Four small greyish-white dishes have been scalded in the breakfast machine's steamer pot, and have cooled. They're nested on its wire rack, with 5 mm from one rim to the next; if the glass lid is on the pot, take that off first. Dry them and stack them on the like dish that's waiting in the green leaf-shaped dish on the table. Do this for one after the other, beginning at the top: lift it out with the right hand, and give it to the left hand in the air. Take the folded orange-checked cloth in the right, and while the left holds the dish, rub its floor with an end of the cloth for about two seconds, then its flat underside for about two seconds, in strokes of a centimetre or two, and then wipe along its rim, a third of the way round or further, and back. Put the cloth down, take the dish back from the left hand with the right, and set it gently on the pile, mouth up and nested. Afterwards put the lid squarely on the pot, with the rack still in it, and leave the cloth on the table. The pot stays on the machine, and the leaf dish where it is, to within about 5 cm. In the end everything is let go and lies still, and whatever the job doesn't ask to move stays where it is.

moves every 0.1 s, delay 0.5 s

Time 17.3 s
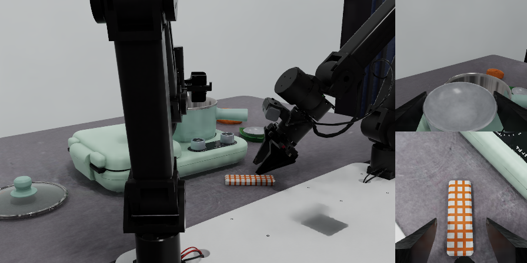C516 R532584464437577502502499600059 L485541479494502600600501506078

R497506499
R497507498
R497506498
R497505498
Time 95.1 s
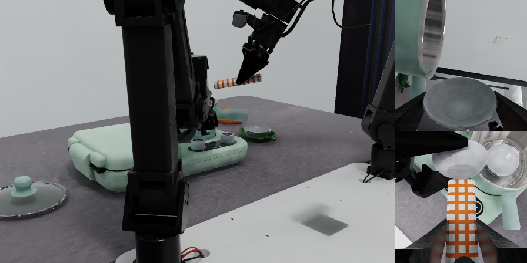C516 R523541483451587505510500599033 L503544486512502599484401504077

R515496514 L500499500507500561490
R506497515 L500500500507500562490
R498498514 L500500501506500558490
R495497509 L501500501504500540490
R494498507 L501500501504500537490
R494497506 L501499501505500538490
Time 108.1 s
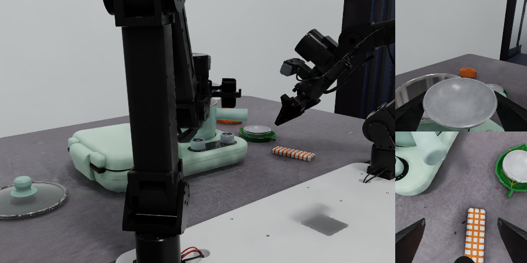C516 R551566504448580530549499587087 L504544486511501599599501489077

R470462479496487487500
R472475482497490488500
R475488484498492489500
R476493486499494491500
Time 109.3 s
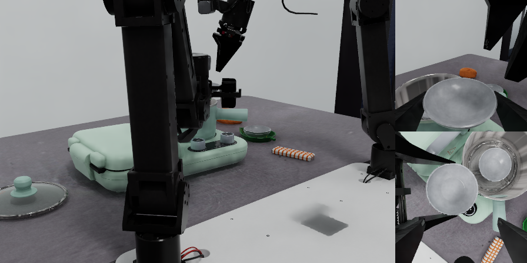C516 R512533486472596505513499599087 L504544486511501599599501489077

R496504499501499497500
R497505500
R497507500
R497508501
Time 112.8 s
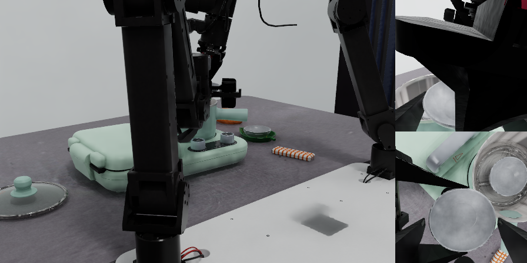C516 R504543484478597505510497599087 L504544486511501599599501489077

R500500500500500500478
R500500499499500500488
R500500499500500500488
R500500499500500500488
hold
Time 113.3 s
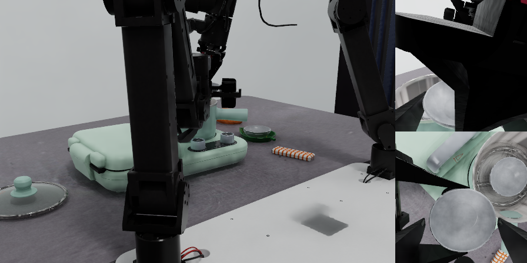C516 R504543484478597505510497599082 L504544486511501599599501489077

hold
hold
hold
L500500501500501500514
L500500500500501500512
L500500500500500500508
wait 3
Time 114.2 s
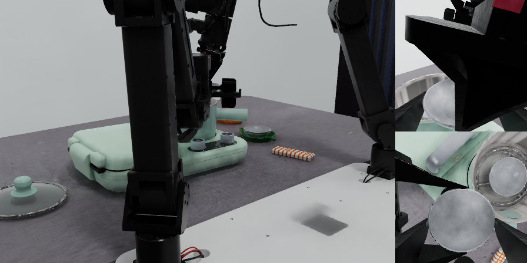C516 R504543485478597505510497599078 L504544486511501599599501489079

R504500512 L498500486
R509500524 L497500472
R514501532 L497501473
R517502533 L497503481
R518502531 L497505484
R510501519 L498504490
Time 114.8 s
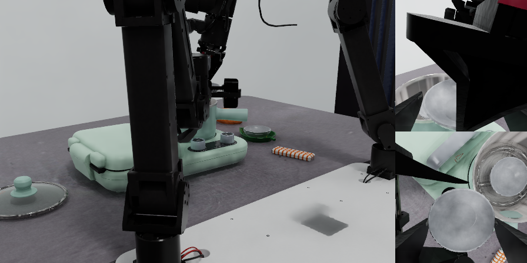C516 R504543485478597504510498600078 L503544485512501599599501488087

R511502517 L499503493
R517505520 L499503494
R523505529 L498503493
R514502518 L498504495
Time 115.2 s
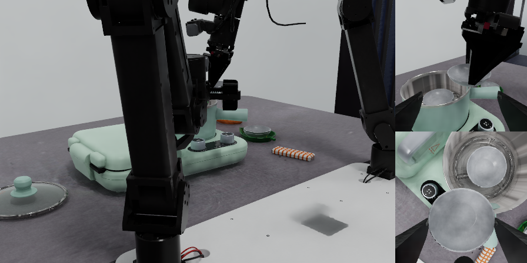C516 R510544497479598505511497599078 L502543476512500599599500488087

R513503516 L499504498
R517504520 L499503499
R523505529 L499502500
R513503517 L499502500
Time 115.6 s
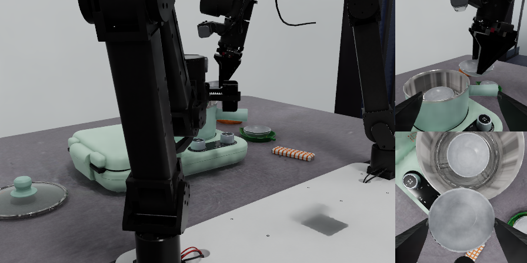C516 R517546506479598505511498599078 L502543473512499599599500488087

R513504515499499501490 L499502499
R517507520499501501490 L499502500
R523508528500503500490 L500502500
R512505516
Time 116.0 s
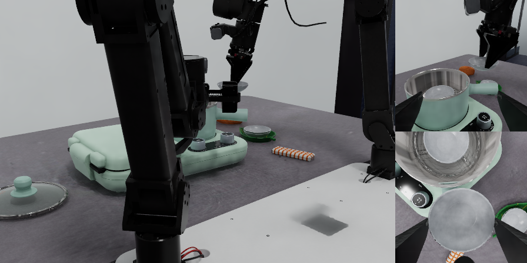C516 R524547514479598505511498599078 L502544473512500599599500488087

R511509514499506501490
R515515518499512502490
R515514519499512501490
R510514517500515502490
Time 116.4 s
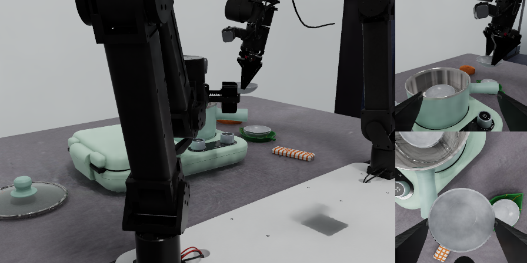C516 R531550523479598505514498599077 L502544473512500599599500488087

R510517516500518502490
R512520516500521501490
R511519516500522501490
R509518515500521501490
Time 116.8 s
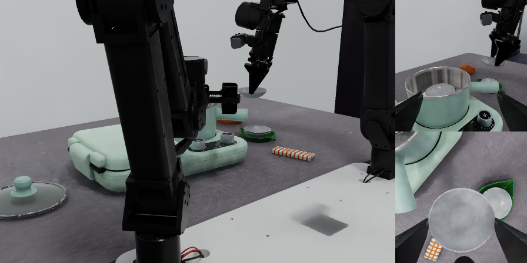C516 R537554530480598506523499597077 L502544473512501599599501488087

R508516514500519501490
R506512511501515501490
R505510509501513501490
R504509508500511501490
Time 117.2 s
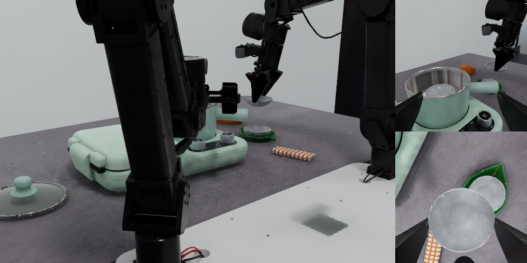C516 R542562535481598510544499590077 L502544473512500599599500488087

R504508507500509501490
R504507506500508500490
R503506505500507500490
R503506505500507500490
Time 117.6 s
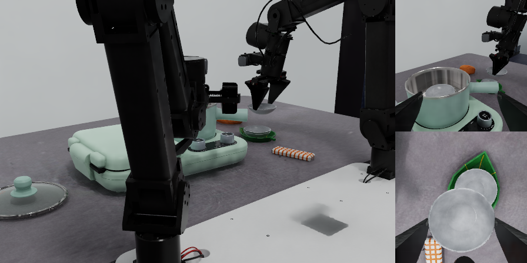C516 R545568539483597514562500578077 L502544473512500599599500488087

R504506505500507500490
R504506505501506500490
R502504504501504499490
R500501503
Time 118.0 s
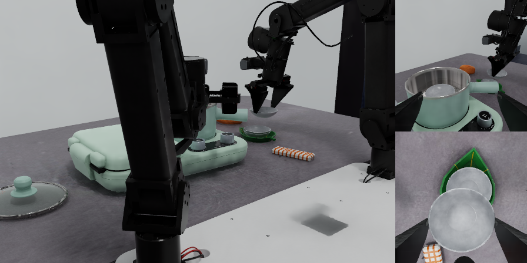C516 R546570541483597516570501571077 L502544473512500599599500488087

hold
R500499502
hold
hold
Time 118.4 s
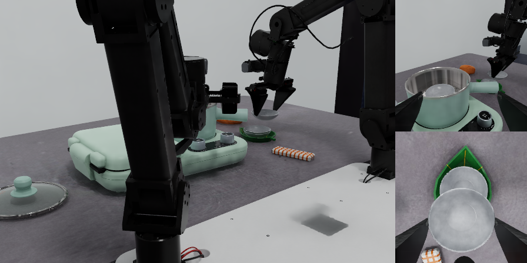C516 R547573542484597517575501566077 L502544473512500599599500488087

hold
hold
R495506506
R491513512
R493510509
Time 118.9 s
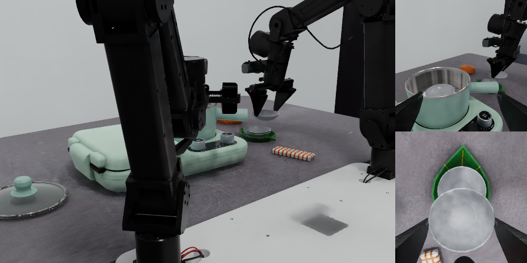C516 R548573543485597517576500565077 L502544473512500599599500488087

R494509508
R493510508
R494510507
R496509504
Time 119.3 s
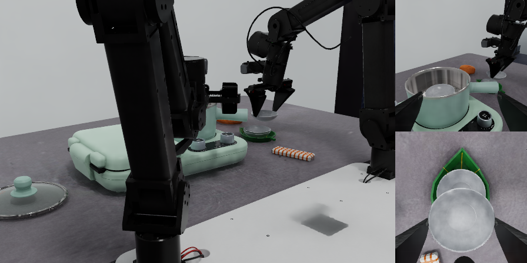C516 R547574544486597517576500565077 L502544473512500599599500488087

R497508504
R498509503
R500507501
R500507500
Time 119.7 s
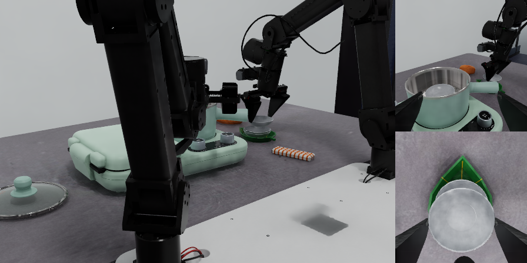C516 R544579547486598517576500565077 L502544473512500599599500488087

R500508500
R500508500
R500507500
R500507499
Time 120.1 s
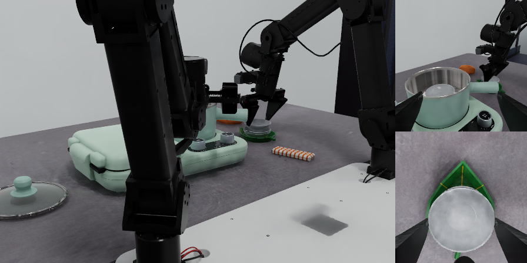C516 R543581548485597518576500565077 L502544473512500599599500488087

R501505499
R501503499
hold
hold
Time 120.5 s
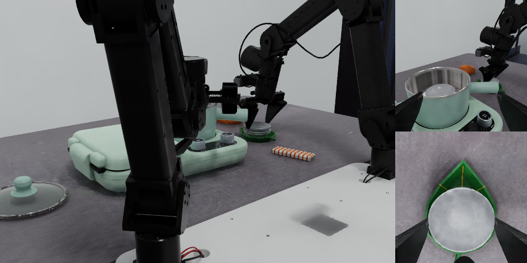C516 R543584548485597518576500565077 L502544473512500599599500488087

R501501499500499500514
R501501499500499500511
R500501499500499500508
hold
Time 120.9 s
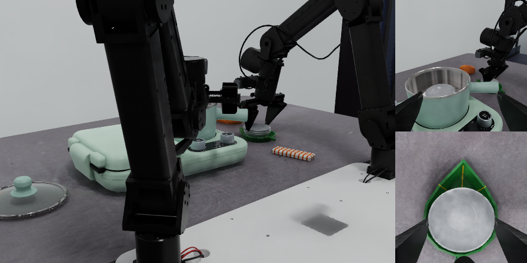C516 R543585548485597518576500565077 L502544473512500599599500488087

hold
hold
R499481501501500501500
R499463501502500502500
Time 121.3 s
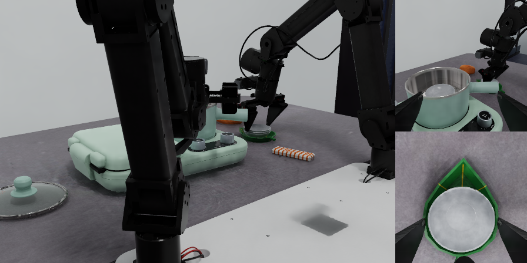C516 R543585548485597518576500565087 L502544473512500599599500488087

R498447502503500503500
R500443500503500503500
R495445493502498502500
R490447487501496502500
R482465479499493500500
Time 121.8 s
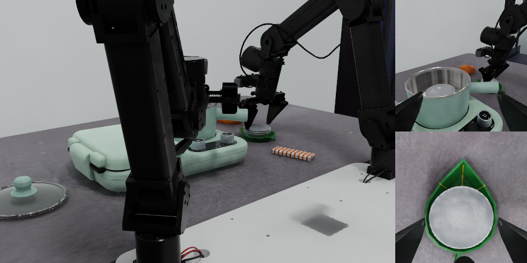C516 R543581549485597519576500565087 L502544473512500599599500488087

R478481474498491498500
R476491472497490497500
R485495482498495498500
R485496483499495498500
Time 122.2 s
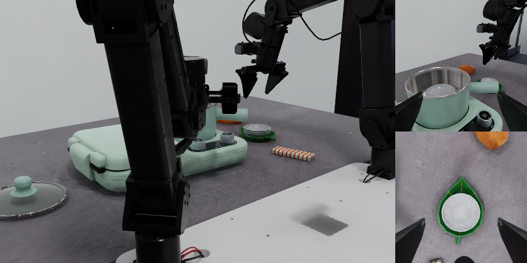C516 R540559549479595524575500566087 L502544473512500599599500488087

R479496479499493498500
R473495473499490498500
R483497482499494499500
R484497483499495498500
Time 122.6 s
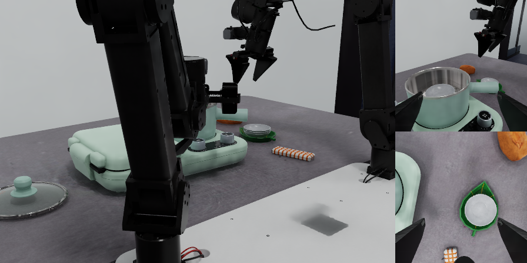C516 R532550540477595521566500575087 L502544473512500599599500488087

R479496479498493498500
R474496472498490498500
R484498481498494498500
R484497482498494498500
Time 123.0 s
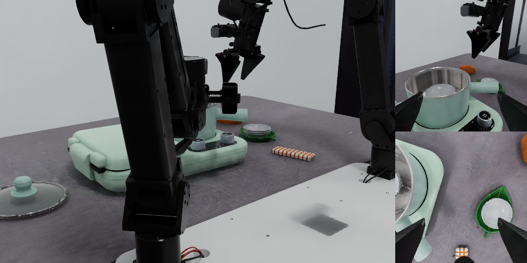C516 R523548532476596517557499582087 L502544473512500599599500488087

R479496478498492498500
R474496472498490497500
R484498480499493497500
R484504483499494497500
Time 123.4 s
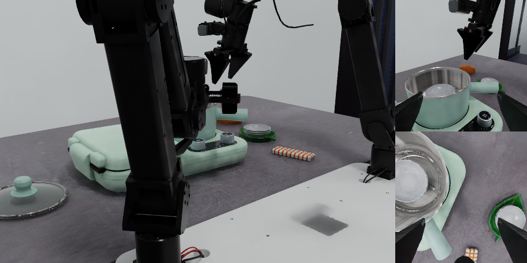C516 R515547524476596514548499587087 L502544473512500599599500488087

R478507481498493497500
R476510479498492497500
R483518486498494497500
R489522495499497497500
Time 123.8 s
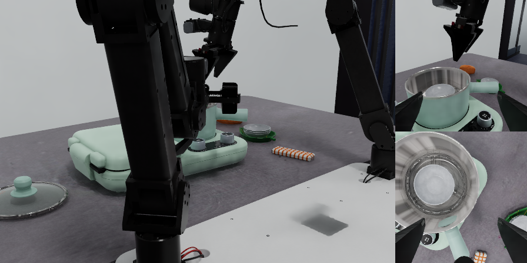C516 R507545516476597510539500592087 L502544473512500599599500488087

R490523500
R493516501
R494513500
R495512500
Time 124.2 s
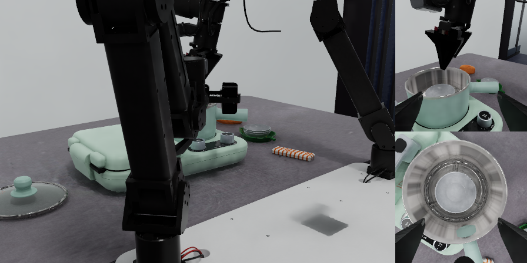C516 R499547510478597507530500595087 L502544473512500599599500488087

R495513500499500499500
R496511500
R497511500
R498507500
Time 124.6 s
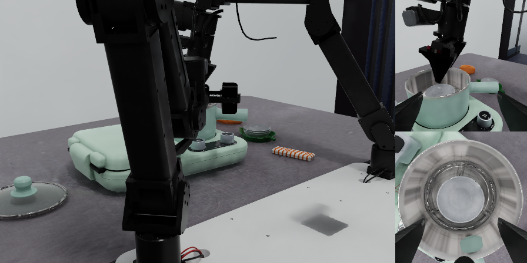C516 R496554509480598506529500596087 L502544473512500599599500488087

R498507500
R497508501
R497510501
R498508500
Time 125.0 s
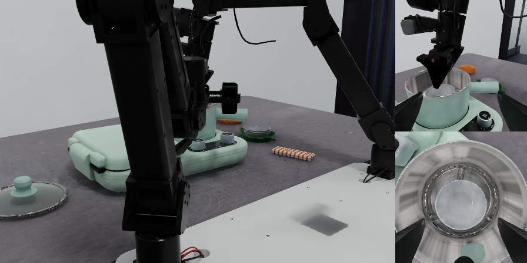C516 R495558510481598506529500596087 L502544473512500599599500488087

R499505500
R500503500
R500503500
R500503500
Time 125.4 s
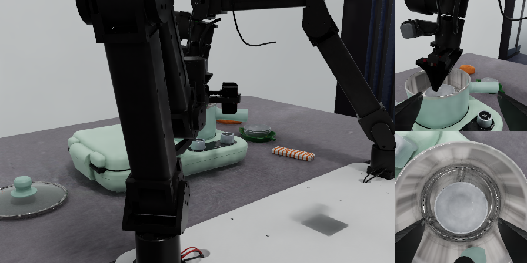C516 R494559510480598506529500596087 L502544473512500599599500488087

R500502499
R500502499
hold
hold
